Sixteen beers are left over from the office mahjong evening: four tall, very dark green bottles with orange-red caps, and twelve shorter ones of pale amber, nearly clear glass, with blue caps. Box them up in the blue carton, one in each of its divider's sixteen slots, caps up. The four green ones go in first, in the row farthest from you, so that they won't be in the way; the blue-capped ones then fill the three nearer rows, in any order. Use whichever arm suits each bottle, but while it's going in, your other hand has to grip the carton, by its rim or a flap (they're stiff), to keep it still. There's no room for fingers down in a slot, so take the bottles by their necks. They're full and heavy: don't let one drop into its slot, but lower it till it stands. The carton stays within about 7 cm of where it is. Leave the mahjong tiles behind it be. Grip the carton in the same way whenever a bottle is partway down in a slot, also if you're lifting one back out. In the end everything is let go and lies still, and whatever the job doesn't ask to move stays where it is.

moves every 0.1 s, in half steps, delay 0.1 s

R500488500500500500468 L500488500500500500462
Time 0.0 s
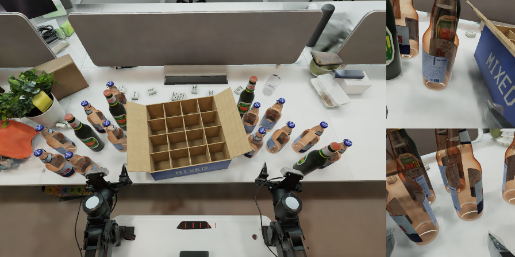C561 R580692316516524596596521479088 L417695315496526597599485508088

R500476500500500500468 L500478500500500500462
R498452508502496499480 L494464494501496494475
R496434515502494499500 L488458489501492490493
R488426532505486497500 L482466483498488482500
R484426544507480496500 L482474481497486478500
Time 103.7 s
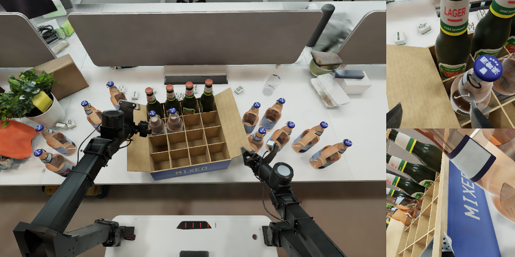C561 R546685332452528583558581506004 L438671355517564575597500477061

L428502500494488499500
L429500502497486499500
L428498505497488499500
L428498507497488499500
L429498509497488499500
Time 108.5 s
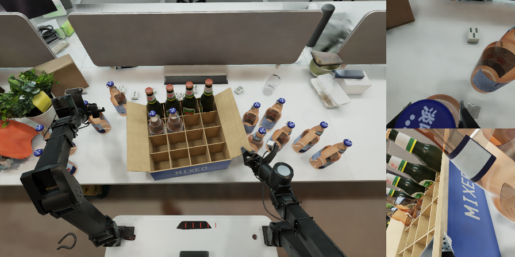C561 R546685332452527583558581507004 L383683377491565575599498513041

L499494503501500502460
L498456508512500504490
L494416513523500509490
L502390506520500508490
L510366501519502507490
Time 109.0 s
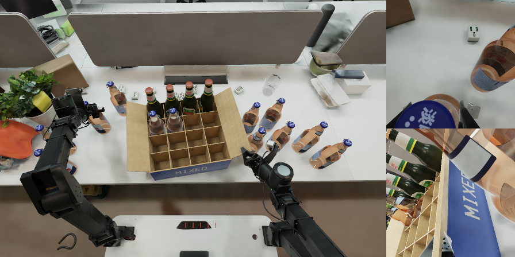C561 R546685332452527583558581507004 L383682376490568573599499514041

L526340492522506507490
L540330485523510506490
L552338473522510504490
L558352464519510504490
L560362460517512503490
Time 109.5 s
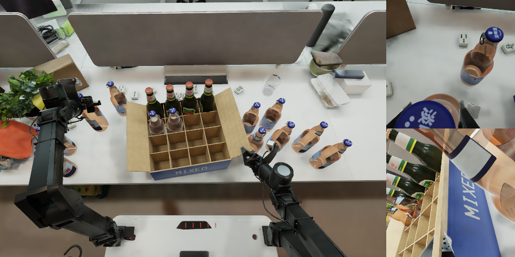C561 R546685332452527583558581507004 L392659368493568573599499511041

L560362457517510503490
L561364459519510504490
L564368459519512504490
L560388467518512502490
L556406472518512502490
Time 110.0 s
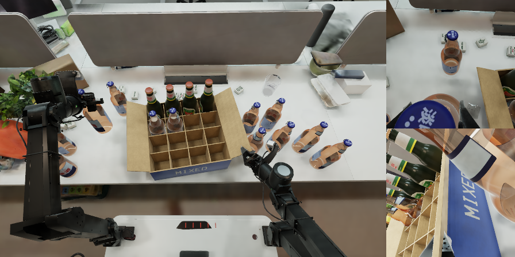C561 R546685332452527583558581507004 L405642358498569572600499504041

L557420477518512502490
L558426478518512502490
L560428482520514501490
L564430484522516500490
L568438486522518500490
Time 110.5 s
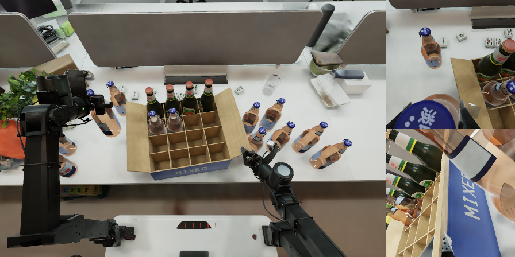C561 R546685332452527583558581507004 L418635351506570571600499493041

L569446488521518498490
L568452490521518498490
L568458493521518498490
L567466496519516497490
L569470499519518497490
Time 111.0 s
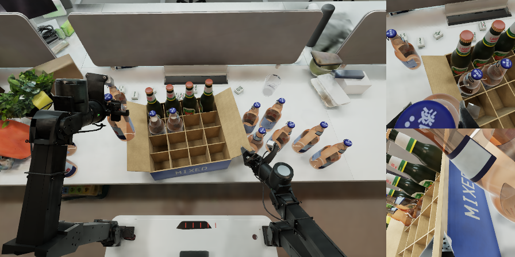C561 R546685332452527583558581507004 L434634346516571569598499478041

L570470504521518496490
L570468508523518494490
L570470511524516493490
L571472513523516492490
L570474515523514492490
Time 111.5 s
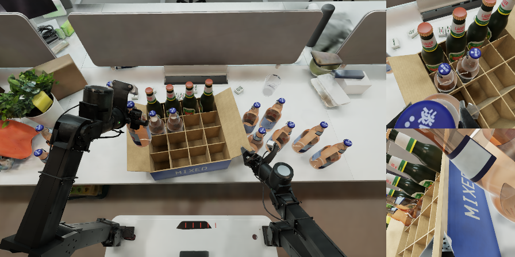C561 R546685332452527583558581507004 L450639343526572564593499464041

L572472517523514492490
L572474521522514490490
L572476524522514490490
L571480527521514491490
L568476526519512489490
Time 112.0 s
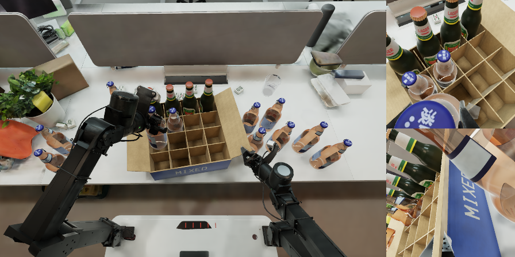C561 R546685332452527583558581507004 L467646343535572560587499451041

L548468525521506488490
L541466525521504488490
L536466524521504488490
L534466525519504489490
L533464524519504489490
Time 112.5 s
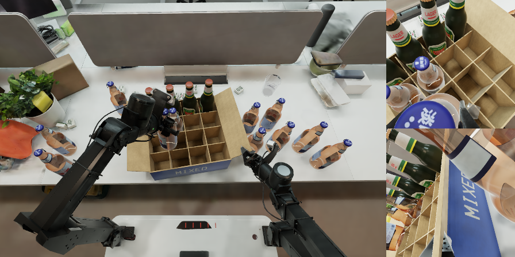C561 R546685332452527583558581507004 L475650344538572558584499446041

L529462522521504488490
L523460523521502488490
L519460521520500487490
L519462521520500487490
L519464521518502488490
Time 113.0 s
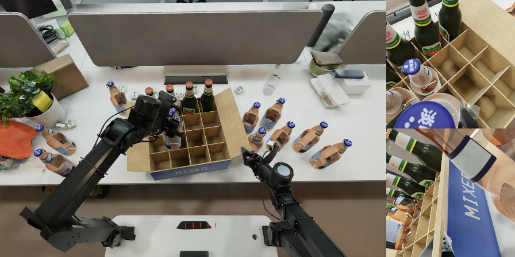C561 R546685332452527583558581507004 L478653345539572557583499445041

L518458519520502487490
L515452519520502487490
L515450519520500487490
L514448517520500487490
L514448517520500487490
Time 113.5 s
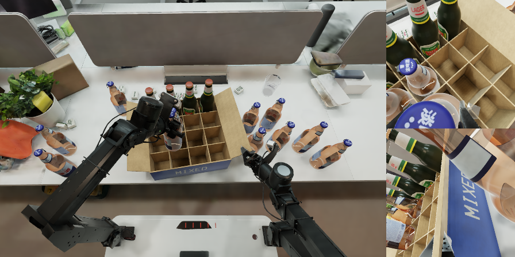C561 R546685332452527583558581507004 L479655345540572557583499444041

L512446518518500488490
L511446517518500488490
L510452515517500489490
L508462512515500490490
L504474507510500493490
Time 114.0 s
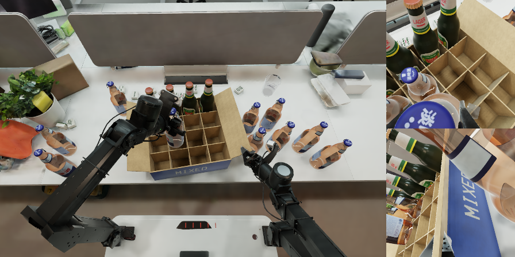C561 R546685332452527583558581507004 L481651347542567561583499444041

L502484503
L501496502
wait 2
L501508497498500501490
L499516496496500501490
L499524496
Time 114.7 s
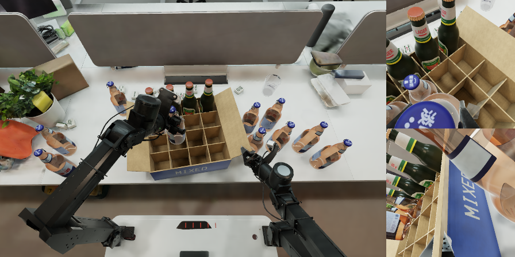C561 R546685332452527583558581507004 L481649348543565563583499444041

L501530497
L502538499
L501540502
L501554502
L501566502
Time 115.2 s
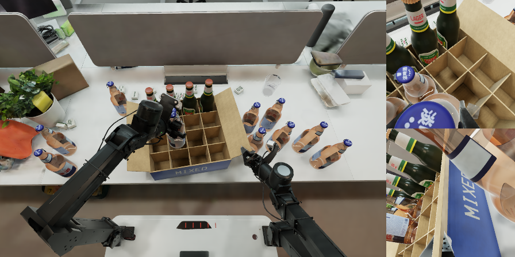C561 R546685332452527583558581507004 L481657347543566562583498444041

L501574502
L501566502
L504542502
L503530505
L503528505
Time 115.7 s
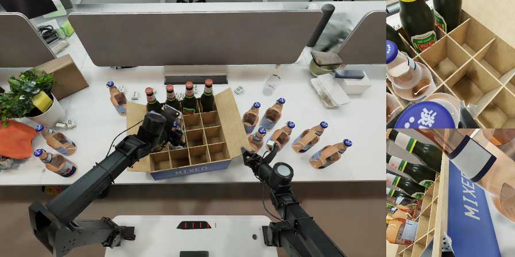C561 R546685332452527583558581507004 L481672347542567561583498444041

L501532502
L499532498
L500528500
L501520502
L501518502
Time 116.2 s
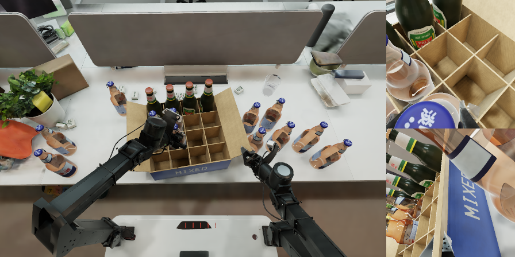C561 R546685332452527583558581507004 L481677347543566562583498444041

L501522502
L500526500
L499528498
L500520500
L500514500
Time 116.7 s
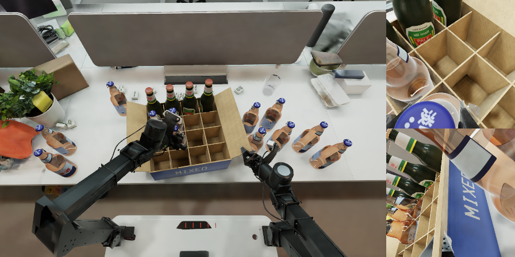C561 R546685332452527583558581507004 L481680347543566562583498444041

L500510500
L500508500
L500510500
L500510500
L500510500
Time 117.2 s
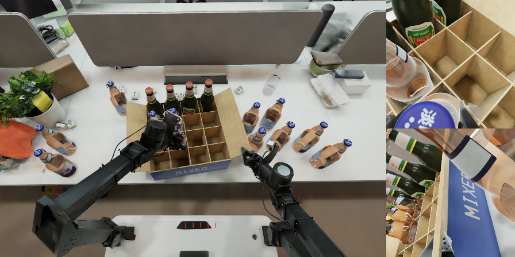C561 R546685332452527583558581507004 L481680347543565562583498444041

L499506498
hold
hold
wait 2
L499512498498500501490
L498524497495500503490
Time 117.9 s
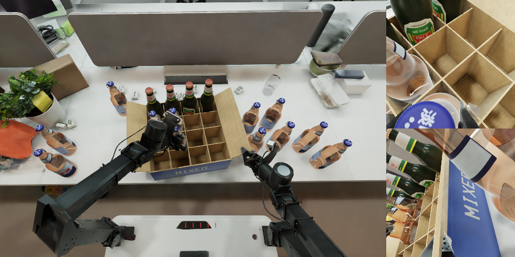C561 R546685332452527583558581507004 L481681347543566562583498444041

L499520498495500503514
L498516497495500503513
L496518493495500503511
L487546480483500511500
L482562473478500514500
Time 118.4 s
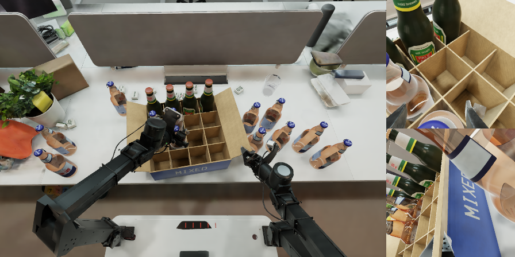C561 R546685332452527583558581507004 L483675351547558567583498444052

L484564472478500514500
L483556475480500513500
L483528475485500510509
L483498475492500506509
L474476469497498502506
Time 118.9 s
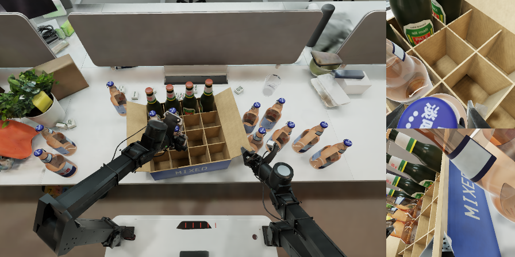C561 R546685332452527583558581507004 L481681347544566562583498444058

L466464463
L448474462498494501500
L435490464495490503500
L427500467495488503500
L427502470495488503500
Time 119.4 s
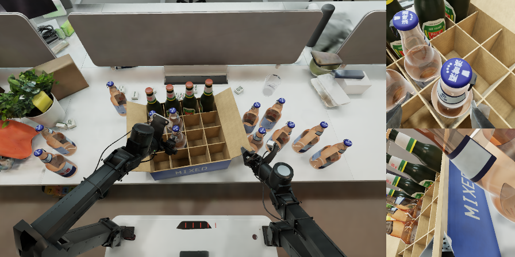C561 R546685332452527583558581507004 L471673340541564565585498448061

L428502471497488502500
L429504473497486502500
L429506473497486502500
L427506474495484503500
L429506473495484503500
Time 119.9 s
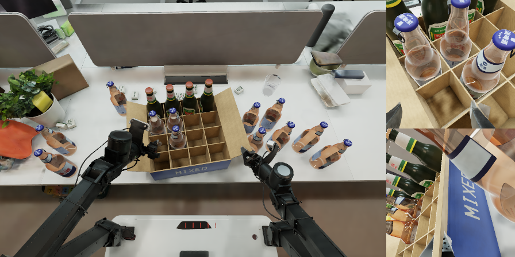C561 R546685332452527583558581507004 L454672335533564570591498459061

L429506473495482503500
L429508473496482501500
L429508473496482501500
L429508473496480501500
L430508475494480502500
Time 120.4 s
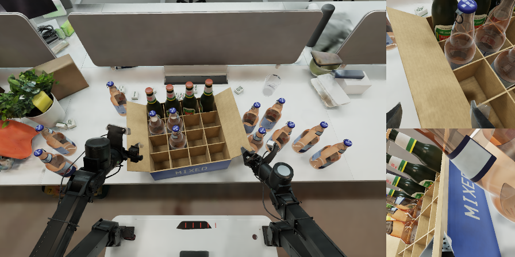C561 R546685332452527583558581507004 L436671330521564574597498474061

L430508475494478502500
L430510475494478502500
L432508474496476501500
L432510474496476501500
L430508475496476501500
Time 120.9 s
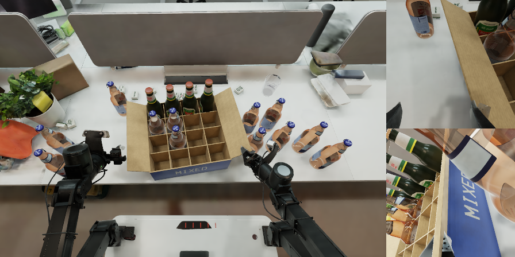C561 R546685332452527583558581507004 L419670325505564577600499494061

L430508475496476501500
L433508475494474499500
L433508475496474498500
L433506475496474498500
L431504476497474499500
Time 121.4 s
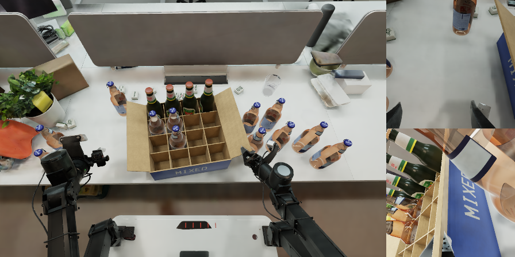C561 R546685332452527583558581507004 L402670320488564576599499517061

L432504478497474499500
L432502478497474499500
L432498481498476501500
L432496481500476500500
L432496481500476500500
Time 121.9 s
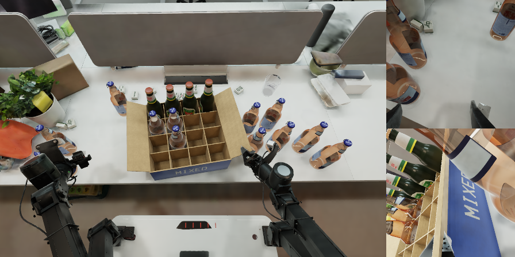C561 R546685332452527583558581507004 L383670314469565570591499541061

L434496481500478500500
L458498487500486500500
L467500491499488498500
L468500492499488498500
L464500490499488498500
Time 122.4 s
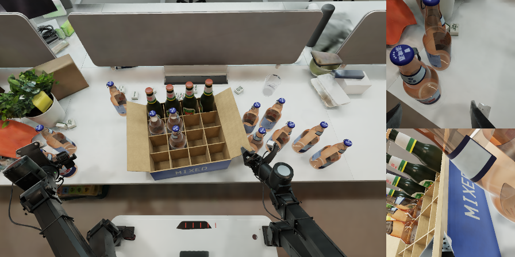C561 R546685332452527583558581507004 L373669311461564566585499552061

L469498490500490500500
L481498493500492500500
L488500496
L485500496499494498500
L484500494499494498500
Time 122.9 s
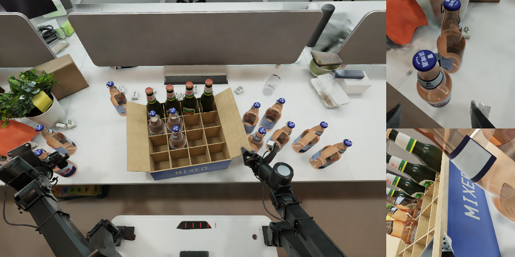C561 R546685332452527583558581507004 L368669310457564563582499557061

L484500494500494500500
L484502494500494500500
L488502496
L493502497
hold
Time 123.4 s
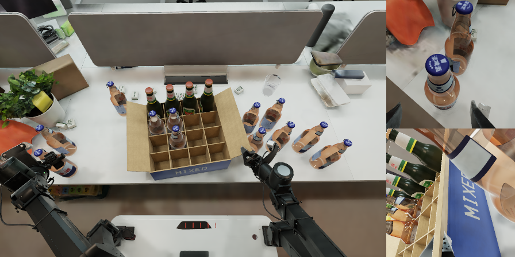C561 R546685332452527583558581507004 L364669309454564562580499560061

hold
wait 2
L495506503
L492512510
L481524522
L474534529
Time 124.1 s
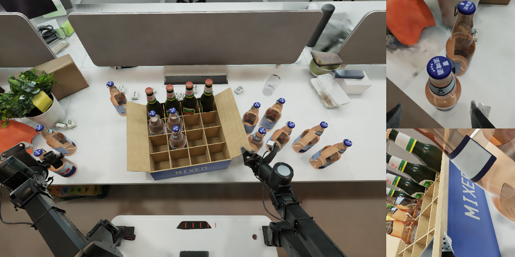C561 R546685332452527583558581507004 L362670311454564562580499560061

L470544534
L468540536
L470538534
L472536533
L480526523501498502495
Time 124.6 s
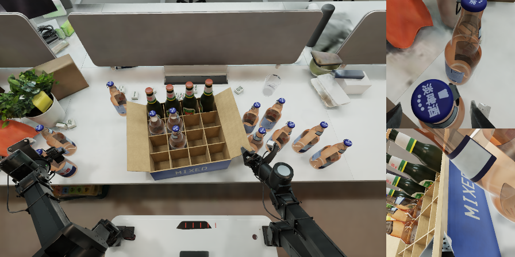C561 R546685332452527583558581507004 L356679318455565561580499560061

L486518514500498500495
L493508507500498500460
L497504502500498500460
L498498501501498502460
L497498499501498502460
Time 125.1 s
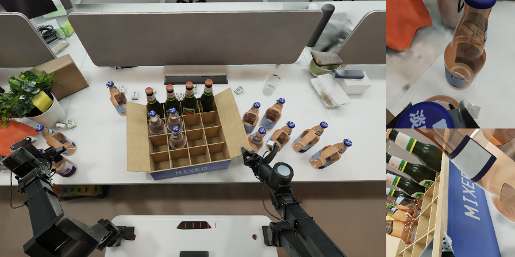C561 R546685332452527583558581507004 L354683321455565561580499560041

L498498501501498502460
L498498501501498502460
L493464504508498509490
L489430509514500514490
L504406509513504513490
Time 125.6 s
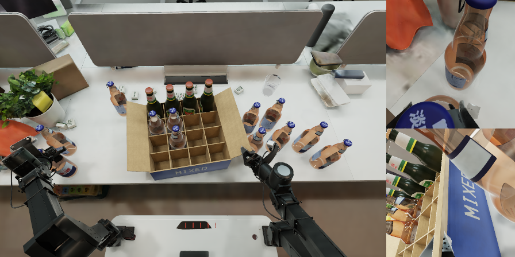C561 R546685332452527583558581507004 L354683320455565560579499561040

L514382514511508512490
L538358528514516514490
L558354536516522516490
L581366538515528512490
L589378532513530508490
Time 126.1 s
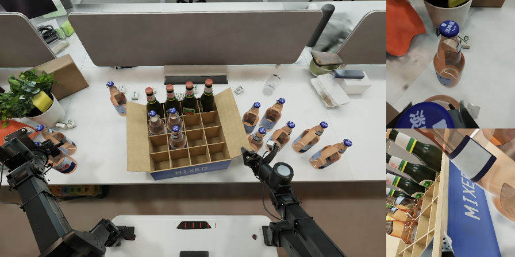C561 R546685332452527583558581507004 L363666322459566563583499555040

L589386529510530508490
L584388528511528509490
L573400526514524510490
L563410523516522509490
L557418520513520508490
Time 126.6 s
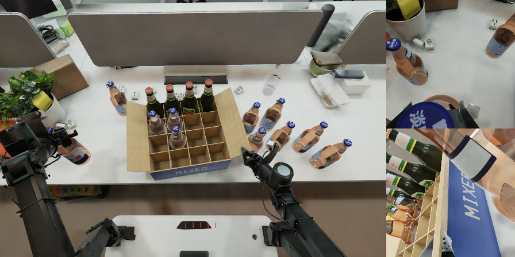C561 R546685332452527583558581507004 L384651327475568569593498536040

L557418520514520507490
L559418523516522506490
L562422524516522506490
L563424523516522506490
L565426521515522504490
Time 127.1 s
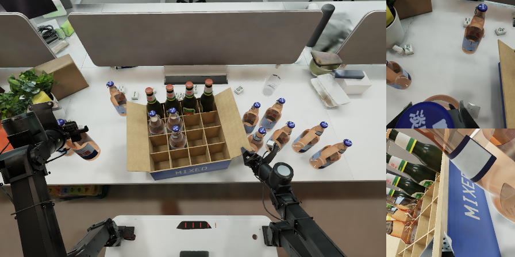C561 R546685332452527583558581507004 L398641329486569571598499521040

L566428523517522503490
L566432523517522503490
L568436522517524503490
L569438521516524502490
L571442523517524501490
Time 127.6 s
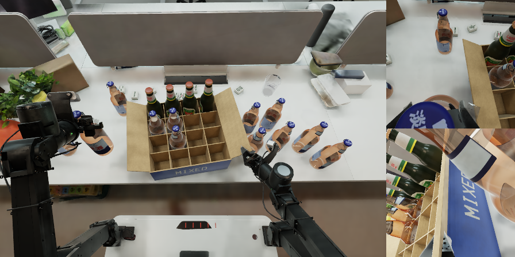C561 R546685332452527583558581507004 L413634332499569572600499503040

L571444523517524501490
L573450523517524501490
L573454523516522499490
L574462525518522498490
L573468526518522498490
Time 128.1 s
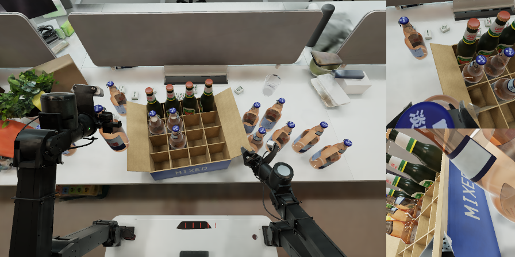C561 R546685332452527583558581507004 L430632335512570570599499484040

L571474527519520497490
L572480531521518496490
L570486533520518494490
L568490534520518494490
L563494533520516494490
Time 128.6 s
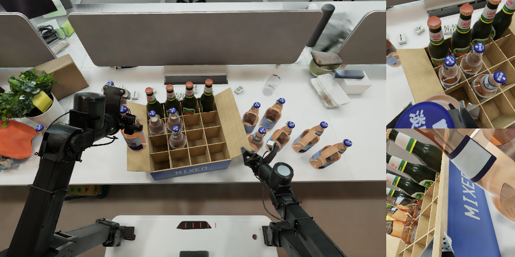C561 R546685332452527583558581507004 L446637338523571566595499468040

L557496531520512494490
L539482527522508493490
L531478525522506493490
L526478524522504493490
L527478523522504493490
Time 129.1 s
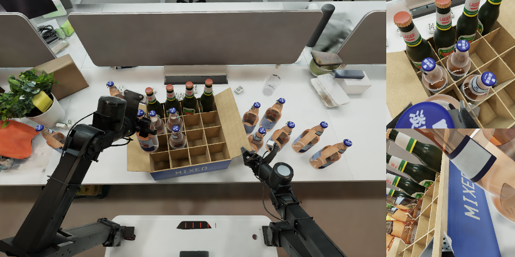C561 R546685332452527583558581507004 L455647341528572564592499461040

L525474519521506491490
L519462518522504490490
L514458517522502490490
L513458515521502491490
L513462515521502491490
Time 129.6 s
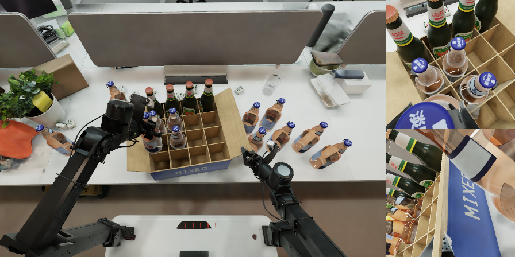C561 R546685332452527583558581507004 L458651342530572563591499459040

L512466514519502492490
L510470515519502492490
L509470513517502493490
L505466511516500494490
L504464509516500494490
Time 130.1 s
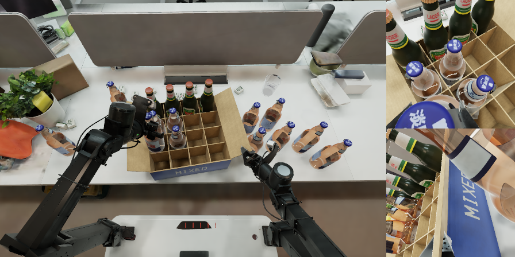C561 R546685332452527583558581507004 L460653343532570565590498457040

L502464511516500494490
L502464511514500496490
L502464511514500496490
L502466511514500496490
L502468511514500496490
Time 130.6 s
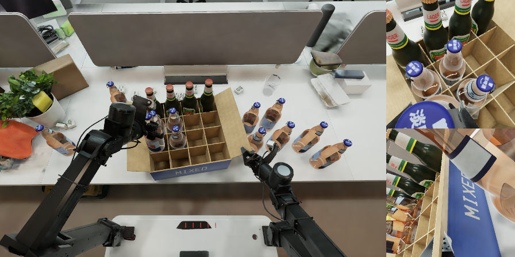C561 R546685332452527583558581507004 L460652343532569565591499458040

L504472509511500495490
L503482505505500497490
L503492501
hold
hold
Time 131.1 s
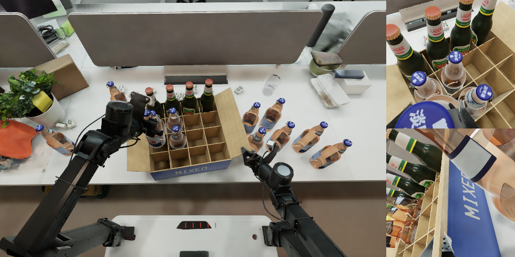C561 R546685332452527583558581507004 L460649344533565569591499458040

hold
L501508497
L501516497
L501524497
L501526497
L503530501
L504532502
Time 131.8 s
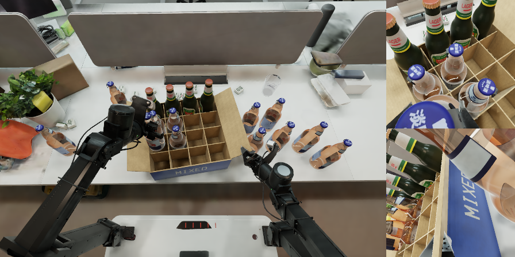C561 R546685332452527583558581507004 L460653343532566568591499458040

L502548503
L502562503
L502568503
L503562505
L503538505
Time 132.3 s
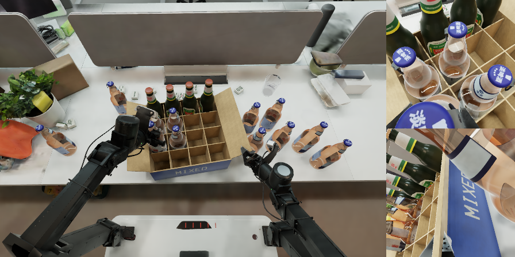C561 R546685332452527583558581507004 L460669343532567567591499458040

L502530503
L503526505
L504528502
L503524501
L501520502
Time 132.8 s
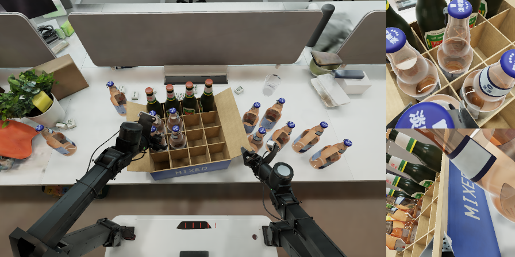C561 R546685332452527583558581507004 L460675344532566568591499458040

L502512503
L502512503
L502514503
L502518503
L501518502
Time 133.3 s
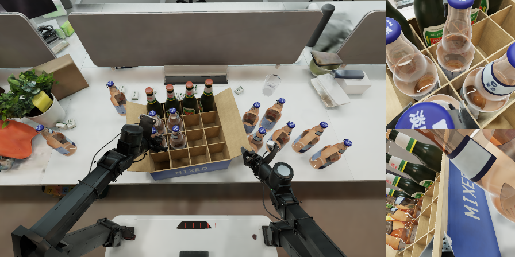C561 R546685332452527583558581507004 L460678344533565569591499458040

L501512502
L501508502
L502504503
L502504503
L503504501
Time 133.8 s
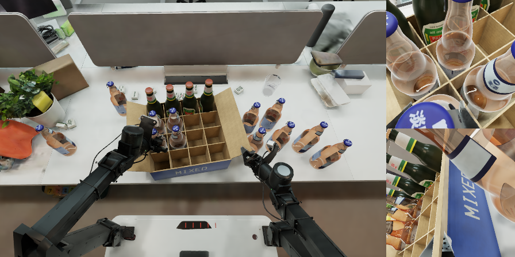C561 R546685332452527583558581507004 L460680344533565569591499458040

L503504501
hold
hold
hold
hold
